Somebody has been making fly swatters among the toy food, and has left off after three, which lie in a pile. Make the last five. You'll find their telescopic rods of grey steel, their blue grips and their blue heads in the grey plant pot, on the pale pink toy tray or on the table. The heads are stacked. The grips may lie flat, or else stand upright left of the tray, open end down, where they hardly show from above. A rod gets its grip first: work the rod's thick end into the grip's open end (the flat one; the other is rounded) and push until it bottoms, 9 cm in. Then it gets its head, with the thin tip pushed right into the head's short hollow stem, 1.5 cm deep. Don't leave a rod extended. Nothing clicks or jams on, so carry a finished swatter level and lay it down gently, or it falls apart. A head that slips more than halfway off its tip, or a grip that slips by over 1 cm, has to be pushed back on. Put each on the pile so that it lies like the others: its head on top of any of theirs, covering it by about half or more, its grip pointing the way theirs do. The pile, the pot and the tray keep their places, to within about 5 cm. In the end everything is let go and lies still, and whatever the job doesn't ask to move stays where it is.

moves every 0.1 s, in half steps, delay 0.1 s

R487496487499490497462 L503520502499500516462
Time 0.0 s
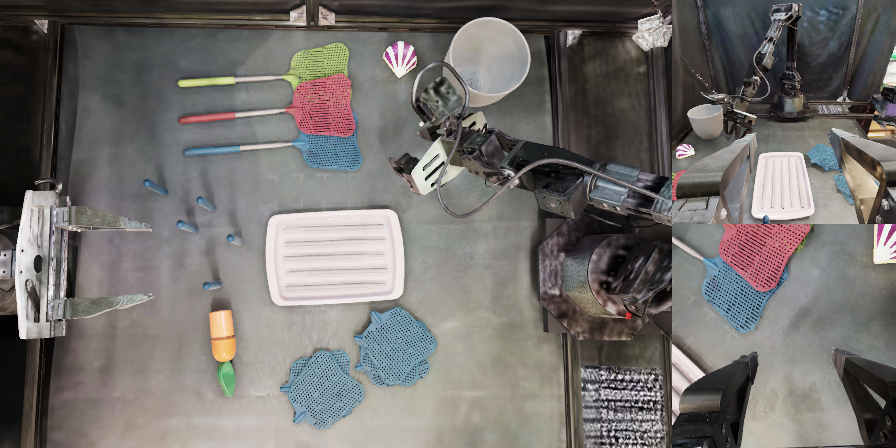C584 R534703303452583528574520565066 L456637256600499500500494400065

R474492474501482496462 L505538503498498532462
R457482456501470491476 L508542510495496540475
R443474444504460491494 L511538512492494542494
R457478463503470495500 L508520510494494527500
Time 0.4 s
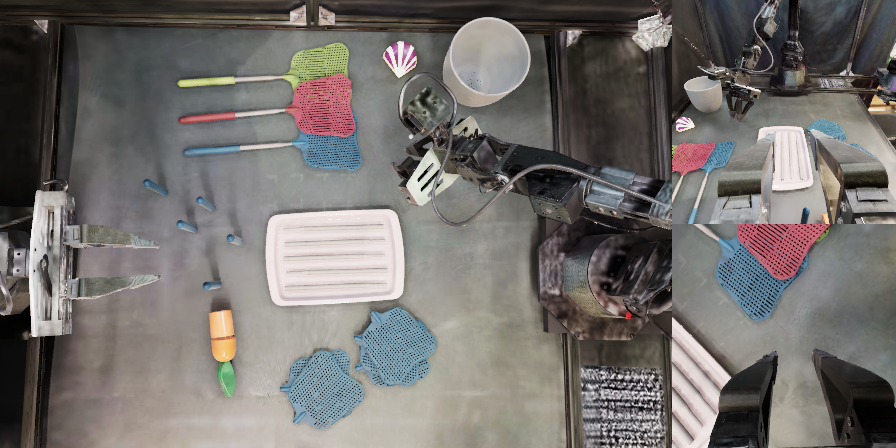C584 R530702296454586521564517575029 L456646256598522501503492400028

R459478457504470493500 L508516510493494526500
R455472452503466492500 L511518512490494530500
R452470435505458489500 L512524515488492537500
R454470432505456489500 L512524515485490538500
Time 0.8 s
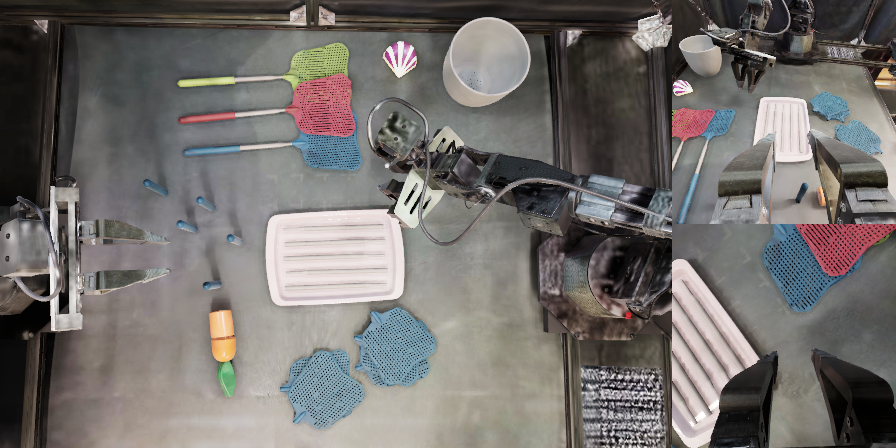C584 R524700287456589512549512586029 L457652258591541503509487401028

R456470431507456490500 L510520514484490540500
R462470430507456490500 L511518512482488538500
R465472429507456490500 L511516512480486537500
R468474429508456491500 L510514511480486535500
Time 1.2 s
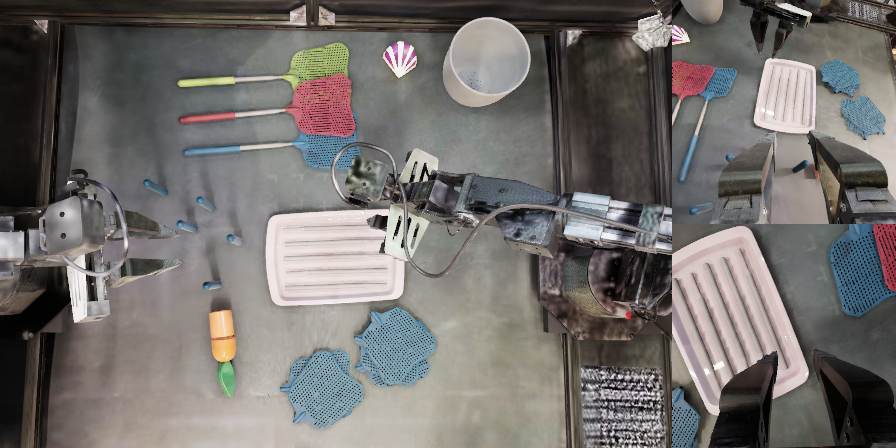C584 R519697274462592504525506597028 L458658260578563503521480404028

R470482425508456491500 L510510511480488535500
R469486423507456493500 L512508510480486535500
R473498442507468497500 L512506510479484532500
R480508461504482501500 L513504509479484532500
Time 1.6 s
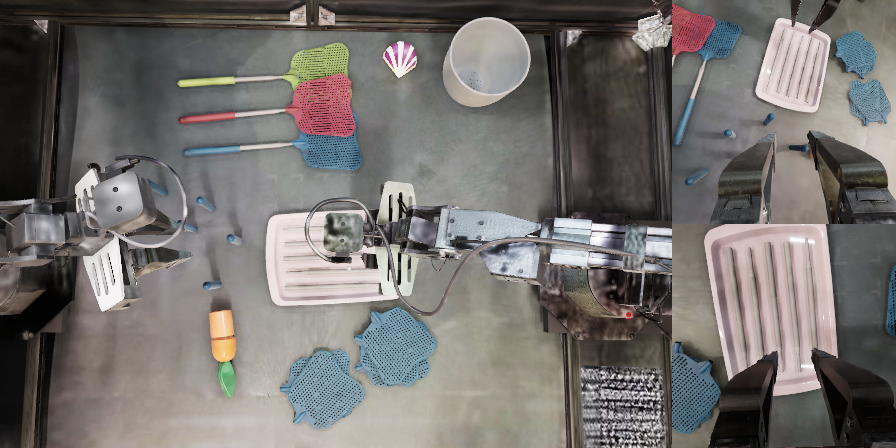C584 R516697261468595499500501600028 L459662262560580500534474410028

R483504482502492504500 L513502509479484532500
R485496493501496506500 L512502510479484532500
R489492498 L513502509478484531500
R492494497 L515500510476484530500
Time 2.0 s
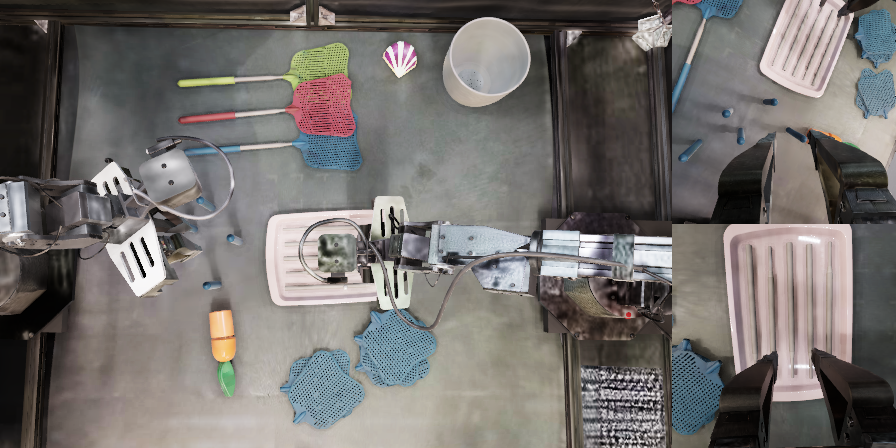C584 R515698259467594499497500600028 L461665264542591494549472418028

R494494498 L517500511476484530500
R494494498 L520498510476484530500
R494494498 L518500509476484530500
R494494498 L520500510476484530500
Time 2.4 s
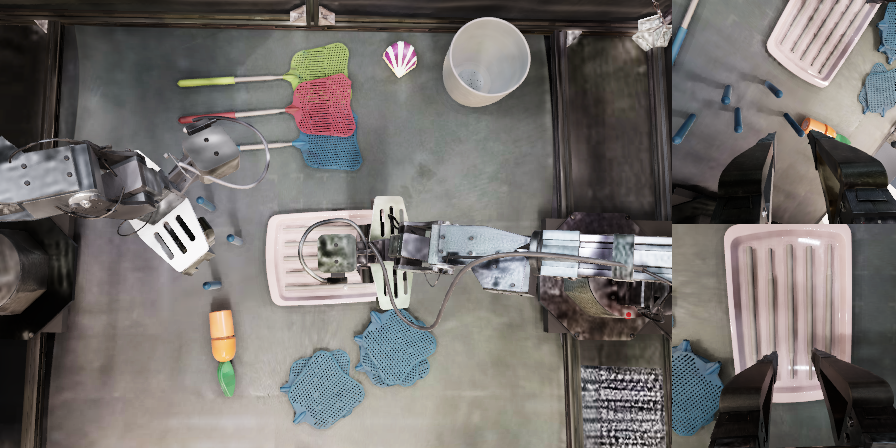C584 R515698259467594499497500600028 L463668265522596483564472428028

R494494498 L518500512476482530500
R494494498 L519500515476482530500
R494494498 L520500518477484528500
R496496499 L520500518477484528500
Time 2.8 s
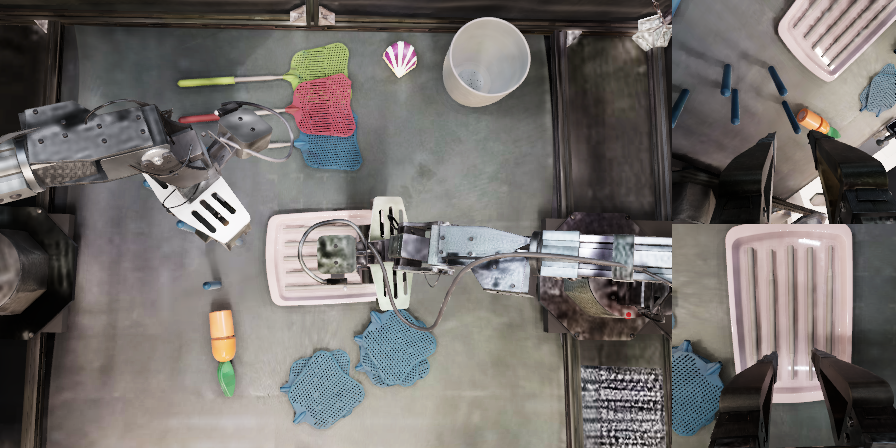C584 R515697259466594499496500600028 L466672268504595470577478440028

L521500519475484527500
L520502520474484529500
L520504525474484529500
L519502526475484527500
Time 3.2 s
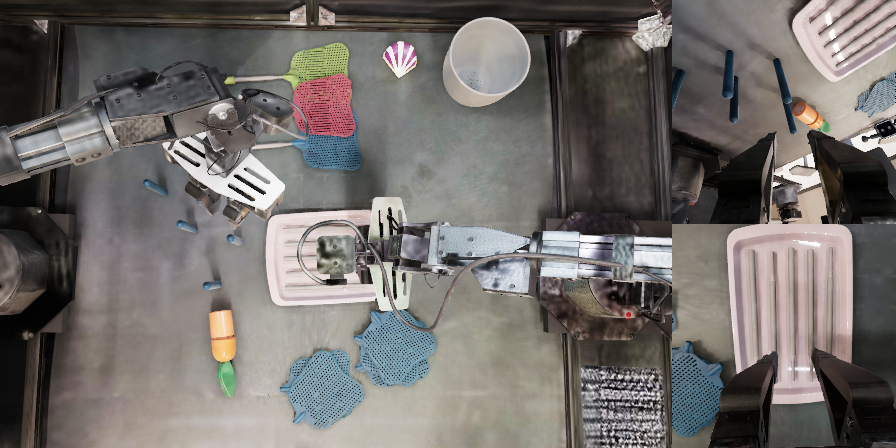C584 R514697259466594499496500600028 L469676272489589455586486452028

L516504527476486525500
L513500525479486522500
L510498521482490517500
L511492517486492510500
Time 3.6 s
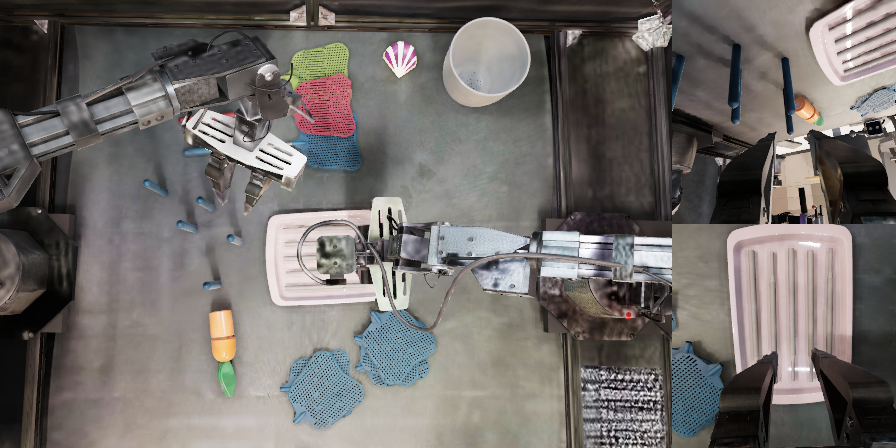C584 R514697259466594499496500600028 L471680276479579443592496461028

L507490514488494507500
L507488512491496503500
L505486510492496505500
L507486512492494505500
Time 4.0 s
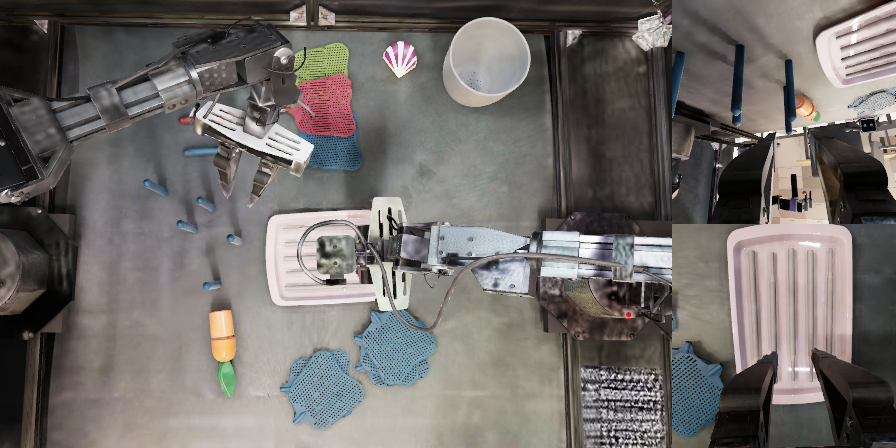C584 R514697259466594499496500600028 L472682279476574437593500464028

L507486512492496505500
L503482509
L502480504
L504476501
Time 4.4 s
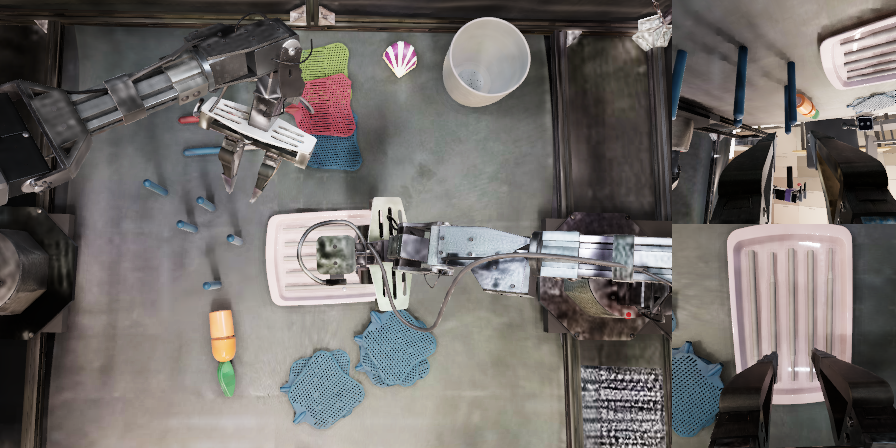C584 R514697259466594499496500600028 L472684280474570434594502466028

L503476499
L502476501
L503476499
L503478499
L502480501
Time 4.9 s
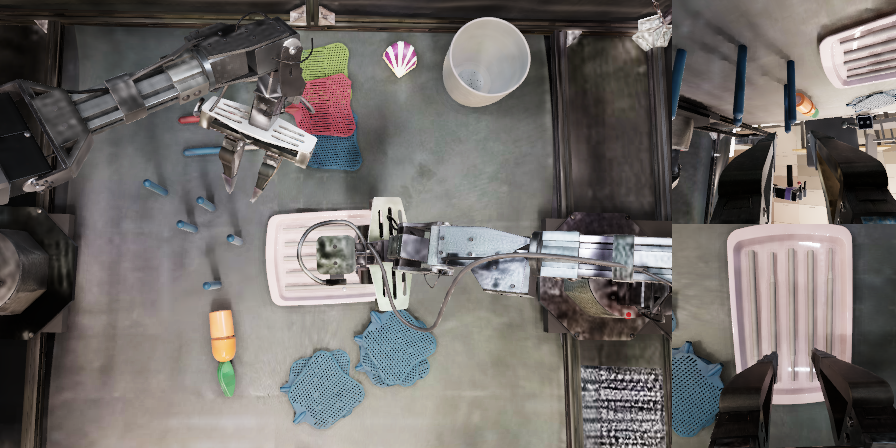C584 R514697259466594499496500600028 L472683280474570433594502466028

L502484501
L502490501
L500496500
hold
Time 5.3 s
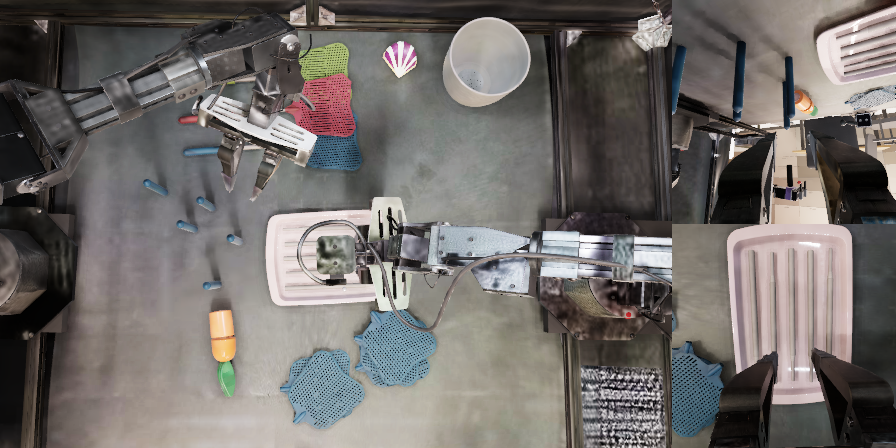C584 R514697259466594499496500600028 L473681280475571434594501466028

hold
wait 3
R498508499500500500489 L497506491
R496520499500500500489 L493514481
R497542501499500497494 L485528464
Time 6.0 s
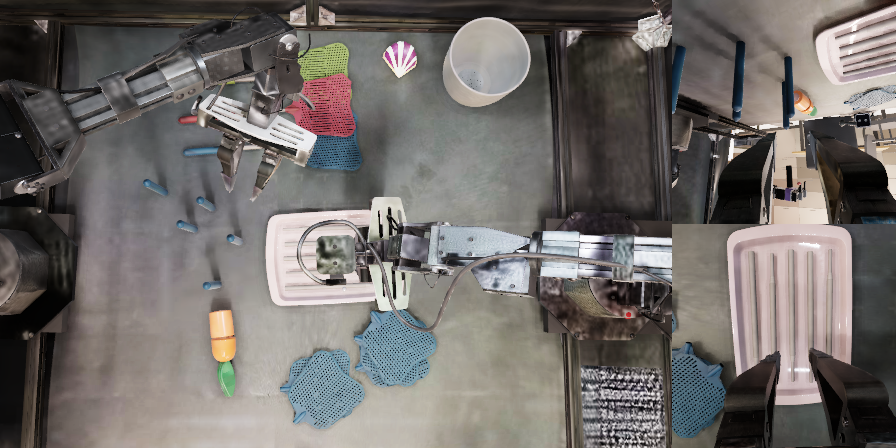C584 R513697259465594499496500600019 L472682280477571434594500467028

R499560502 L482540448
R503562502 L482544443
R506560502 L481544445
R511550502 L483540453
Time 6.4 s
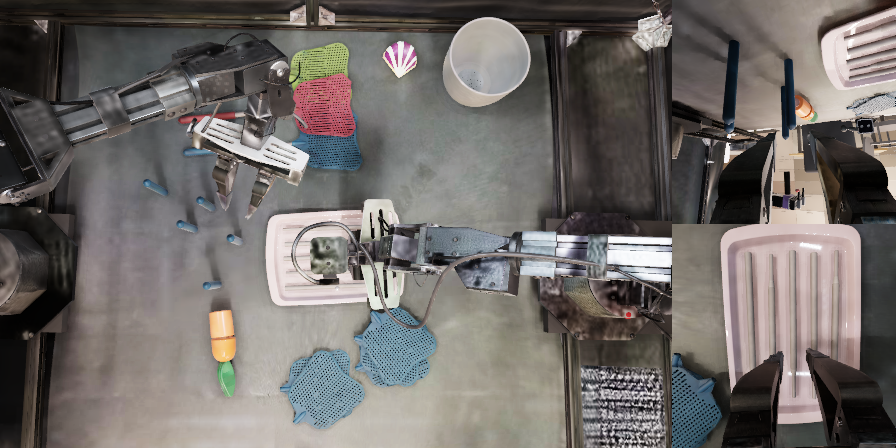C584 R512705259465594499496500600018 L470688273477572434595500467028

R513544502 L485536461
R512538500 L487534465
R513536502 L487532465
R514532500 L489526469
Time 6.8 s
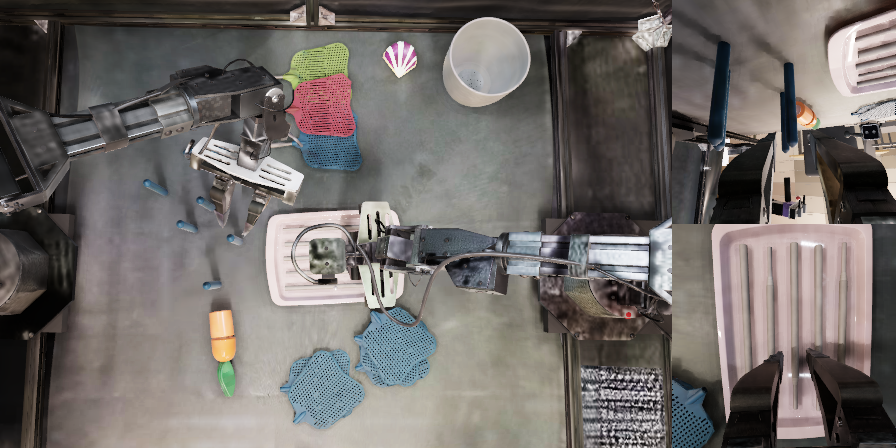C584 R511710259465594499496500600018 L468693268477572434595500468028

R515528503 L489520474
R516522501 L491514480
R515518503 L493510486
R513516502 L493508488
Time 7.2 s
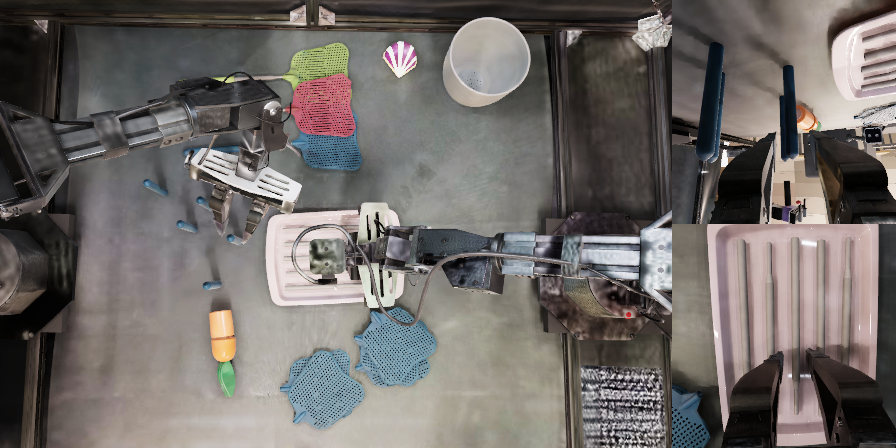C584 R511711259465593499496500600018 L468695266477572434595500468028

R514516500 L493506488
R513516502 L495506490
R513516502 L495506490
R512512500499500497483 L497504491499502502472
R511510502499500497483 L497504493499500502472
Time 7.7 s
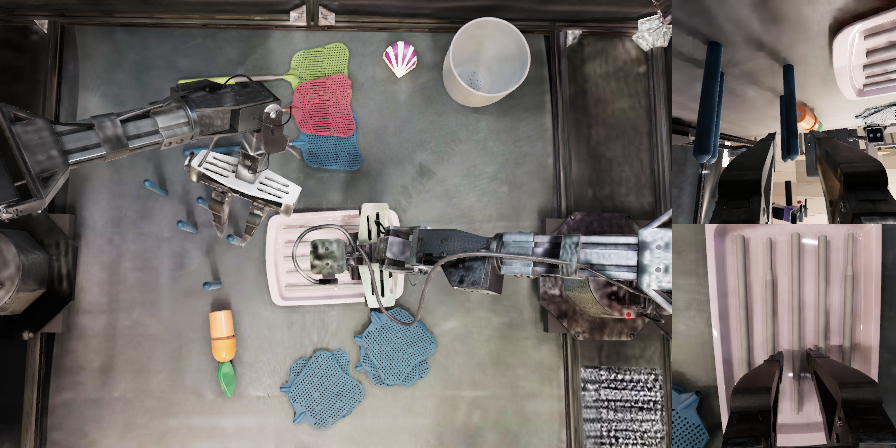C584 R512712258465594498496501600008 L467695265476571434594500467014

R511508505501500496493 L497504498499500502486
R509508504501500496494 L497504501500500500489
R509508504501500496494 L497502501500500500489
R509506504501500496494 L499502502501500503489
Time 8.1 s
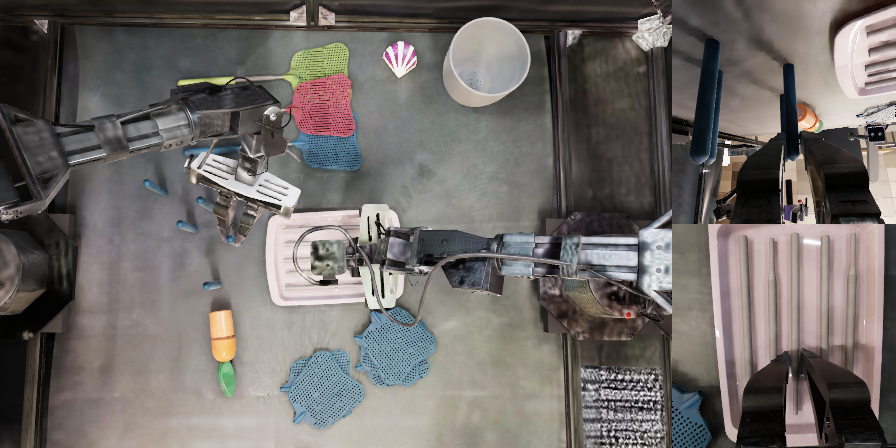C584 R512712258465594498496501600007 L467695264476571433594500467011

R509500504 L500490500502500501490
R509490504 L500480500506502499490
R508464505501494496494 L501464503516504494490
R504438505501488498495 L505452503526506489490
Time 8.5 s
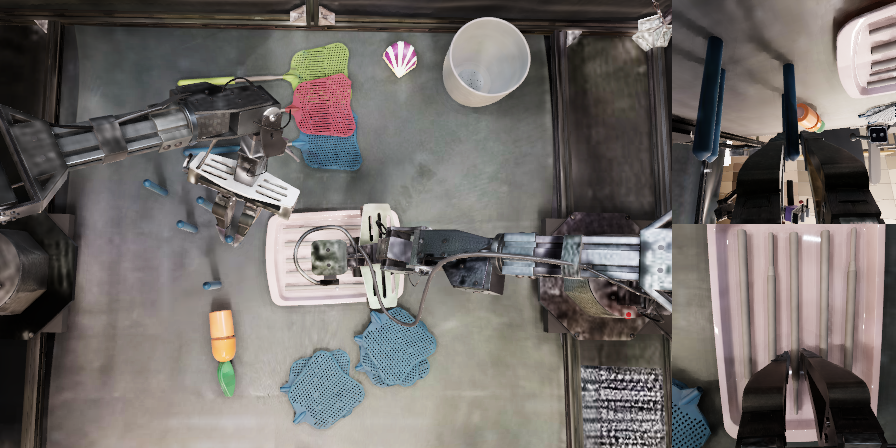C584 R514712259469595498495501600007 L467693265476573436594501465011

R496412507501478503494 L503452502533508486490
R489398510499470504494 L503458499537510483490
R487418508498478506494 L503472499528506487490
R490418512499476504494 L502474497528506487490
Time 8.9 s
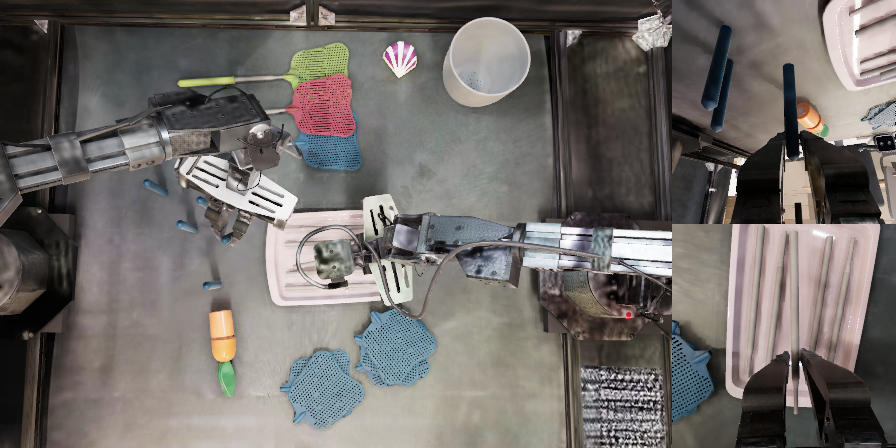C584 R516700260472596493479501598007 L467686264480586453592500460011

R490410512499468504494 L501472498531506485490
R488422511499476504494 L502474497525506487490
R489420514499476504494 L502478489528508487490
R489412514499468504494 L500478488531508485490
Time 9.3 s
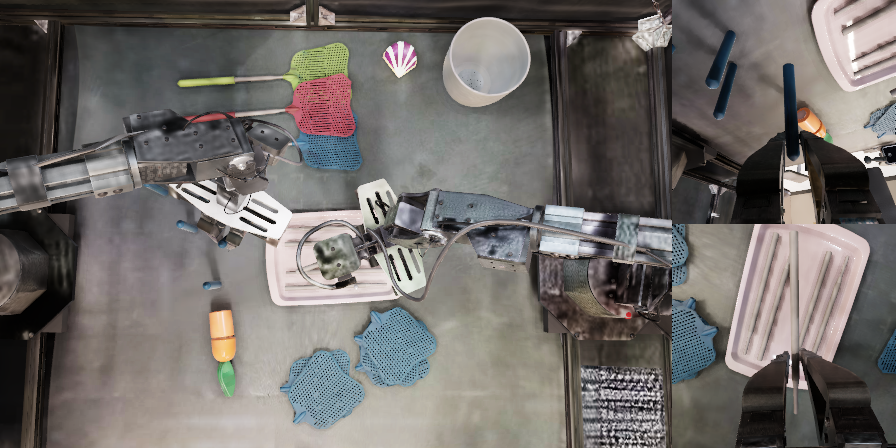C584 R516690262475596488462501592007 L467682263484593468590500457011

R488422511499474504494 L502480489526506486490
R475426505499474504494 L501482484529508485490
R466426497499468504494 L500486481534508481490
R460444488499470504494 L501488472539510477490
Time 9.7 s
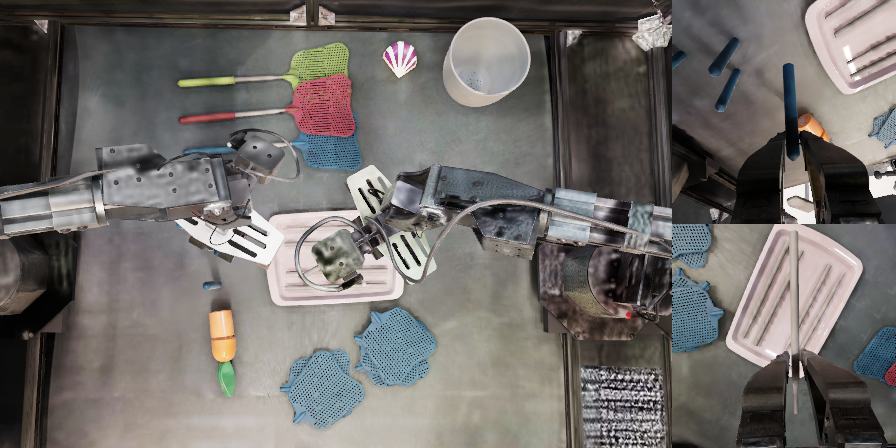C584 R514679263478596484445501583007 L466679260492599486588500453011

R462466482501476503494 L500490467540512476490
R472480484499486504494 L499496468540512476490
R480484487499492504494 L500498471540512476490
R486486489499496504494 L502500471539512473490
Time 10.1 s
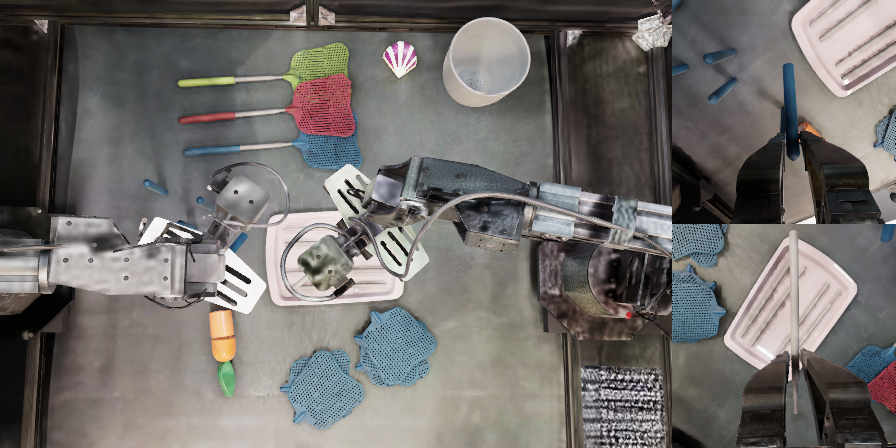C584 R511677263480596483438501578007 L466678253506599509585500447011

R488484490 L502502471539514473490
R488484490 L505506470539514473490
R488484490 L504506472539514473490
R492490490 L504508472539514473490
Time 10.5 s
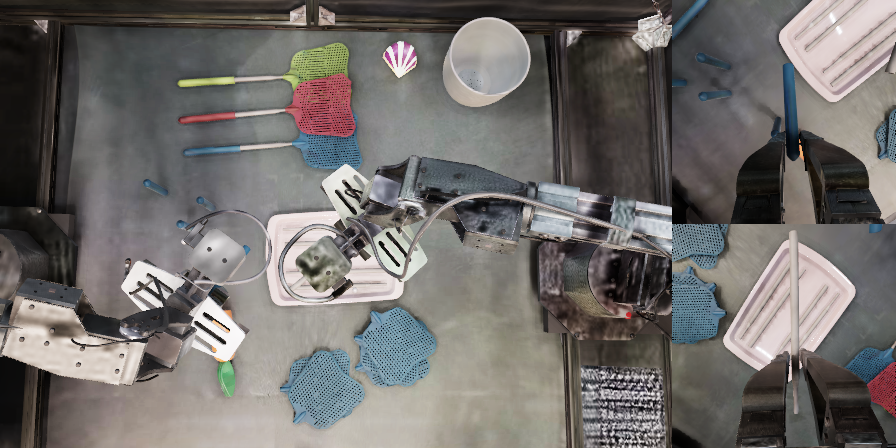C584 R510676263479596482437501578007 L465678247523592530581499442011

R494492494 L505508470539514473490
R498494496 L508508469538514470490
L508510469538516470490
L508516469540516471490
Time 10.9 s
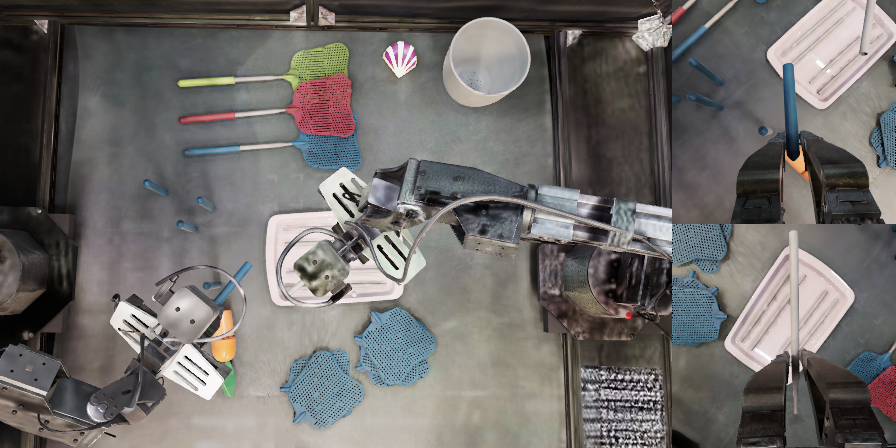C584 R509675262479596482436500577007 L465679240542578546577496436011

L507516471540514471490
L507518471540514471490
L508516469540514471490
L511518469538514470490
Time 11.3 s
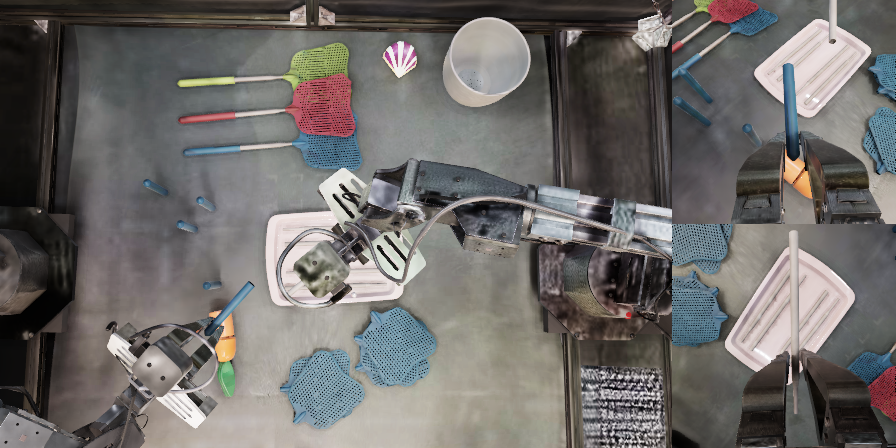C584 R509675262479596482436501577007 L465681234558559557572496431011

L512518470537514469490
L519516479537514469490
L523514486533512471490
L519508493524508482490
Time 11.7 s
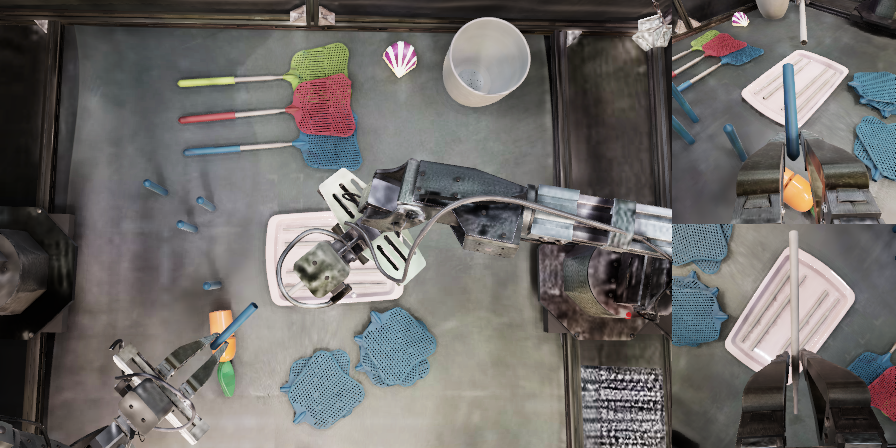C584 R509675262479596482436501577007 L467684230571536561566496425011

L518504502515506491490
L519502508510504495490
L518502512509502494490
L517502518508500495490
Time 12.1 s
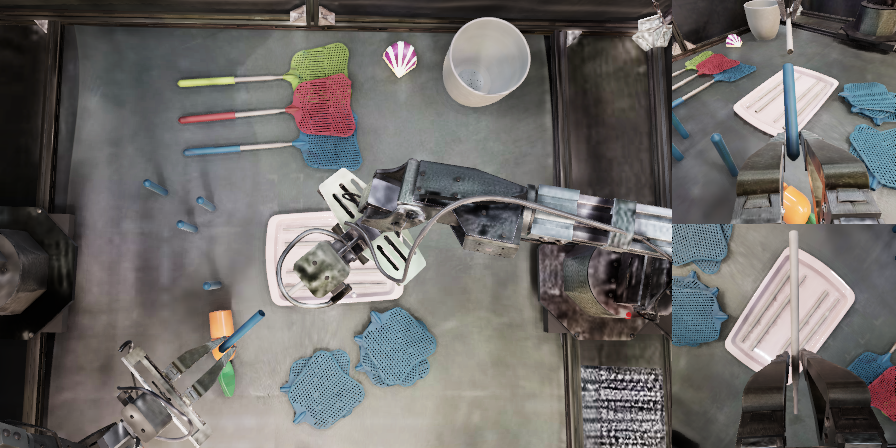C584 R509675262479596482436500577007 L470684229574529560564497423011

L517502521507498497490
L516502520506498499490
L514502516
L511504509
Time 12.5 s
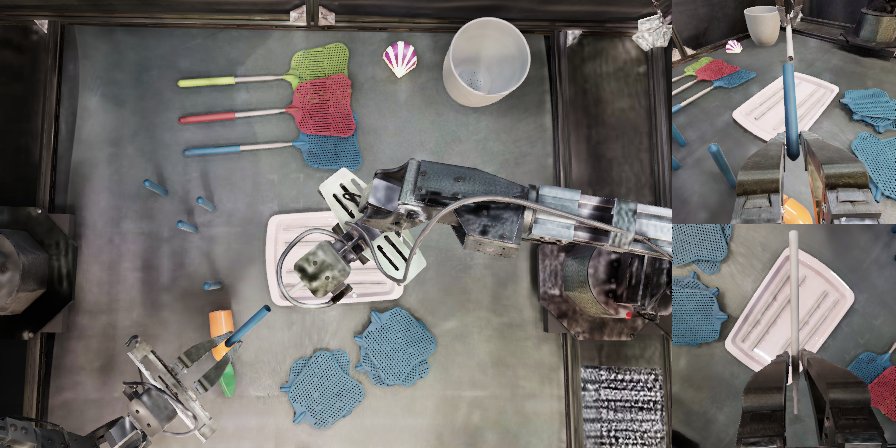C584 R509675262479596482436500577007 L472683231574527561564497423011

L507504507
L506504506
L506504506
L506504506
L503504507
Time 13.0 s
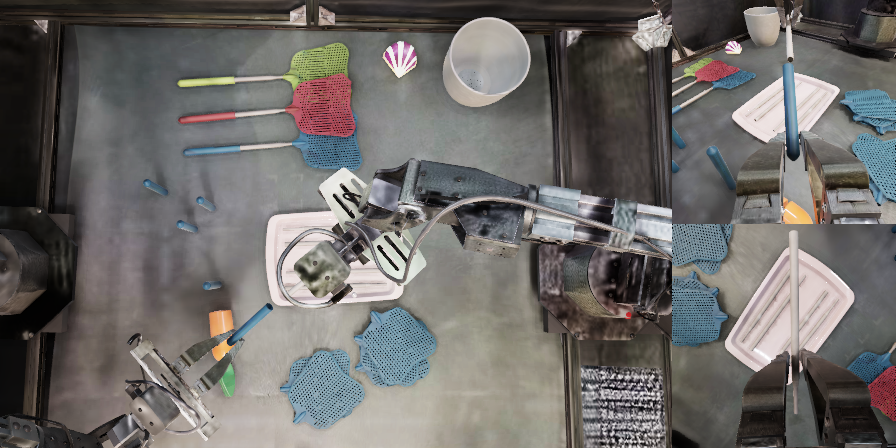C584 R509675262479596482436500577007 L472684231574527561564498423011

L502502504
hold
hold
hold
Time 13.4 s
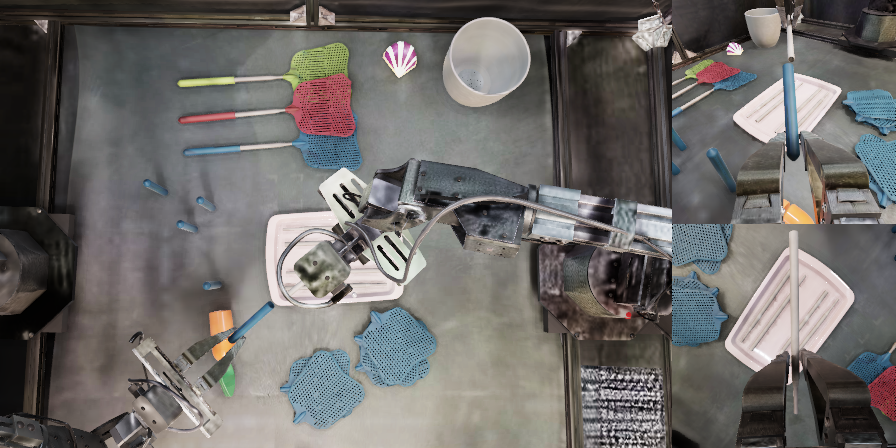C584 R509675262479596482436500577007 L473684232574526562564499423011

hold
L505504503
L511508505
L520512510
L525516509
L521510504
